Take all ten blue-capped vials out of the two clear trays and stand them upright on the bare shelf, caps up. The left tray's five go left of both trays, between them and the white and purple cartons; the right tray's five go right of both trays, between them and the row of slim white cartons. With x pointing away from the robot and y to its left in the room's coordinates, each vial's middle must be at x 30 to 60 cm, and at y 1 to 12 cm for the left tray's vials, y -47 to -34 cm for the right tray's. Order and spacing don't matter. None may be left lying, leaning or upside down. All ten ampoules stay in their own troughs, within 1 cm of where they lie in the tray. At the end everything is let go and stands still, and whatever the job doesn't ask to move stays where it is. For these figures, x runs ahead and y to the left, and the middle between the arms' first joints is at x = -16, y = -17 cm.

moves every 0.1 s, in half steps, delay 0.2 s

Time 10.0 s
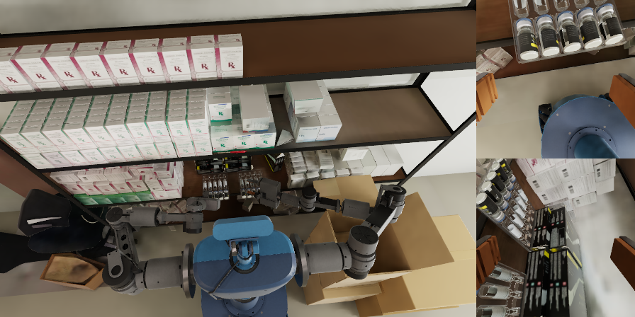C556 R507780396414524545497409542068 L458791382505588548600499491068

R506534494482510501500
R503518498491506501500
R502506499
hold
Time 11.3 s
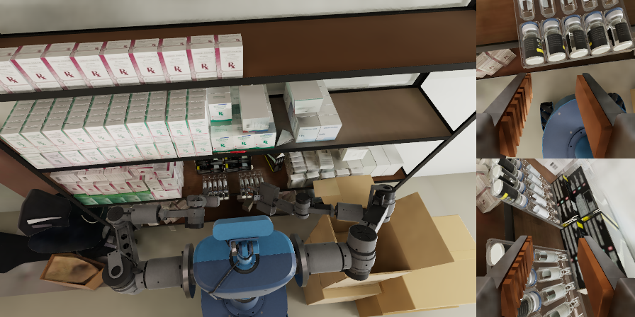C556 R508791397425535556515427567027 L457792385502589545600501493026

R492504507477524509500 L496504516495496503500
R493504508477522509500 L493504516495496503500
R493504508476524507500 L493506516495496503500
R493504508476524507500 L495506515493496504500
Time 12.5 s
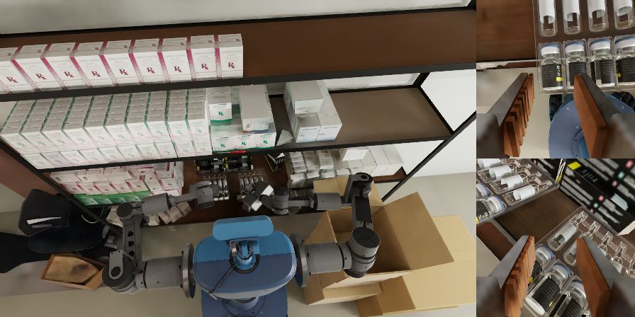C556 R504794403453559565567475570025 L453795395491594533600509502024

R492504507479526508500 L495506515495496503500
R492504507479524508500 L495506515495496503500
R492504507478524506500 L495508515495496503500
R494504506478526506500 L496510514493496504500
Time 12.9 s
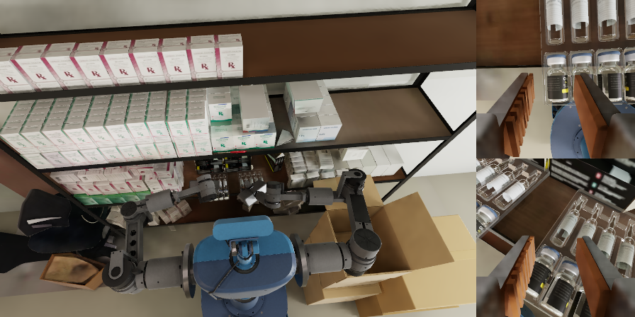C556 R503795405464569562582493556025 L452796399487595528599512505024

R493506504479526508500 L496510514493496504500
R494506506481524507500 L497510511495496503500
R495504503488514503500 L499506505
R497504502489512504500 L499508503497498502500
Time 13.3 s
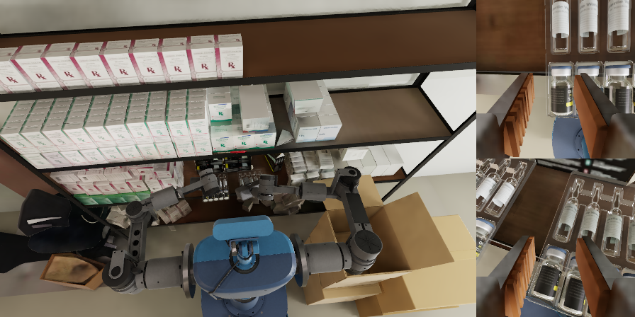C556 R502797406472578556592505539025 L450798403483596523599515507024

R498508504485518506500 L499510505
R498508504486516504500 L499510505497498502500
R497506502488514503500 L498510504
R497508502489514504500 L501510502
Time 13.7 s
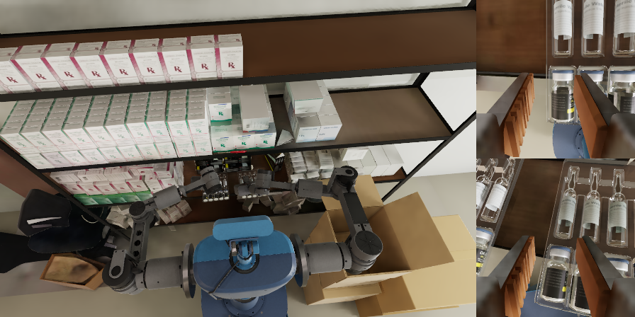C556 R501798407476582551596512527025 L450800404482596521598517508024

R497508502489512504500 L501508502497500499500
R498508501489512504500 L498508501
R498506501492508502500 L498506501
R498506501 L500504500
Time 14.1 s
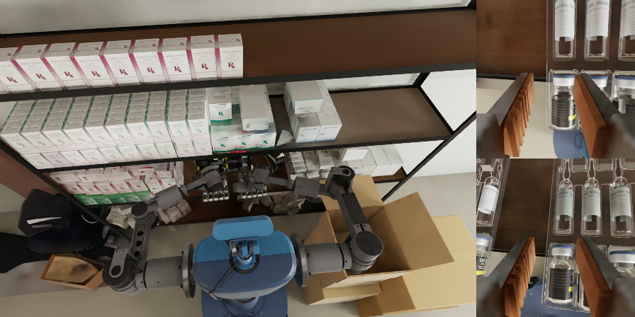C556 R501800408478586546598516515025 L450802404481596519598518509024

R500506500497502499500
R500506500 L500502500
R499504498496500500500 L500504500
R500504500
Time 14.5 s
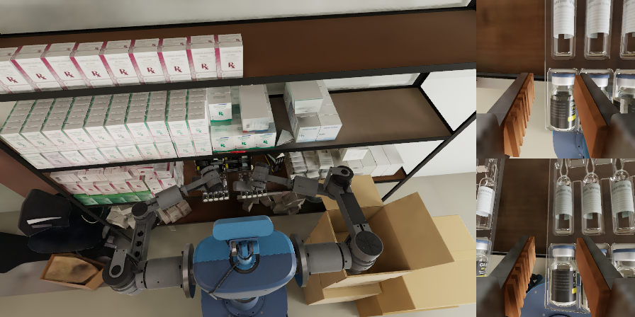C556 R501801408479587544598517511025 L450803404481596518598517509024

R498504501498502501500 L500502500
R500506500 L500502500498498501500
R500506500497502499500 L501504502
R500504500
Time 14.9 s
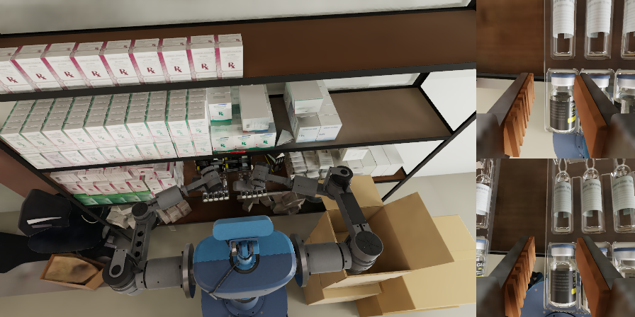C556 R501802408480588542598518510025 L450803404481596518598518509024

R498504501497500502500 L500502500
R500504500 L500502500
R500504500497502499500 L500502500
R500504500 L500502500
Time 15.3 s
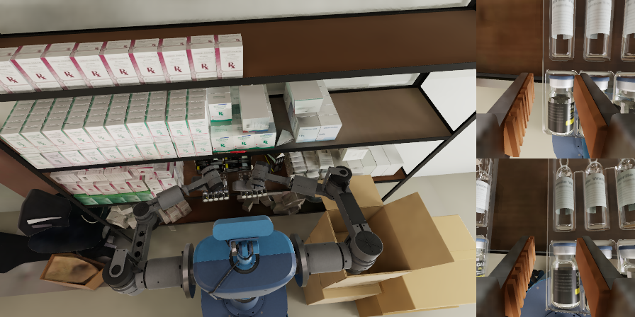C556 R500803408480589541598518509025 L450804404481597518598518509024

L500502500
hold
hold
hold
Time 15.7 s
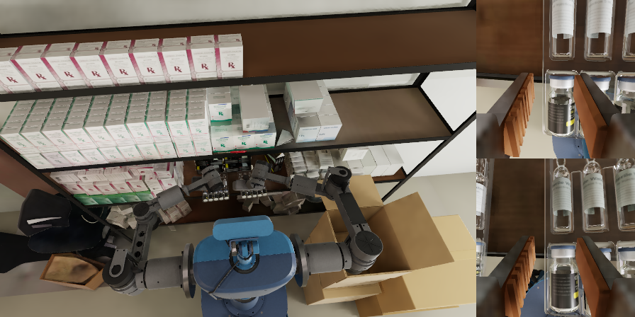C556 R501804408480589540598518508025 L450804404481597518598518509024

R500514500493498500500 L500512500
R500524500488496500500 L500524500497500499500
R500516500491498501500 L502518499
R500516500493500500500 L502516499
R500520500493500500500 L501520502
R499514498 L501514502497500499500
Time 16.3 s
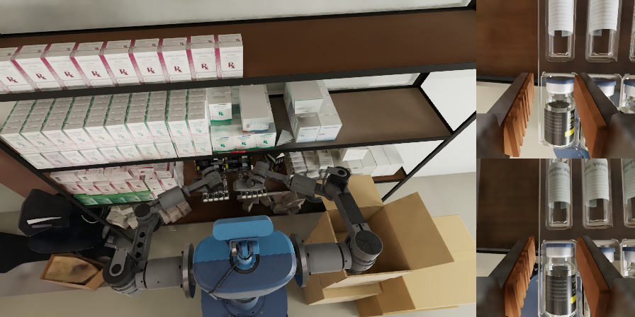C556 R501807408480592534598518509025 L450808404481597516598518509024

R500508500496500500500 L500508500
R500508500 L500508500
R500506500 L500506500
R500504500497498499500 L500504500
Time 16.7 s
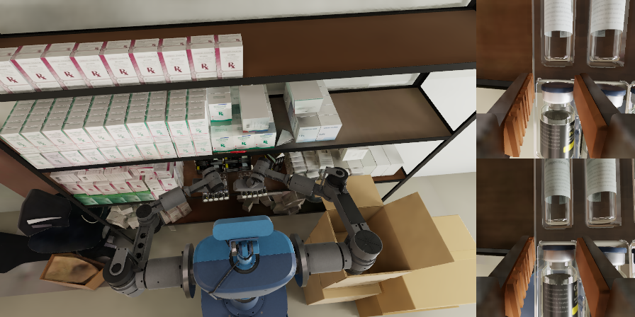C556 R501810408480593530598518508024 L450811404481597515598518509024

R500502500497498499491 L500502500500500500492
R498500501500500500491 L500500500500500500492
R500500500500500500495 L500500500500500500495
hold
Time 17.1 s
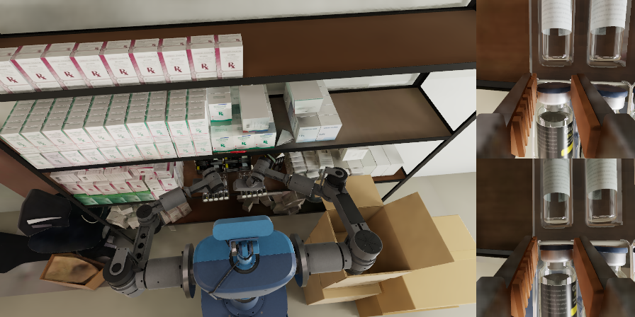C556 R501810409480593529598518509020 L450811405481597516598518509020

hold
L500500500500500500506
R503498501500502512500 L498498501500500512500
R507496500501504522500 L498496501499502522500
R509492504504502514500 L502490499504502514500
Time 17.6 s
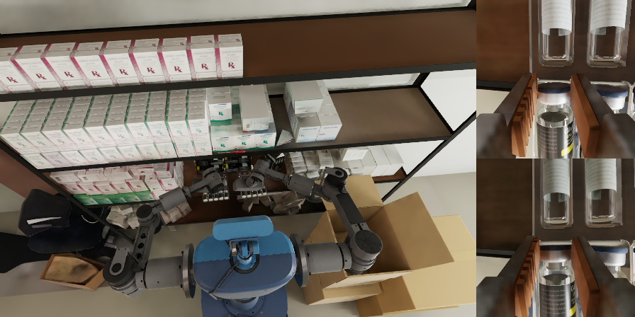C556 R500810408478593529597520509019 L450811405479597516598519509019

R506486506507500505500 L503484501507500505500
R501480506511500503500 L499480505509500504500
R501476506510500501500 L499478505511500503500
R501474506513500499500 L499474503513500499500
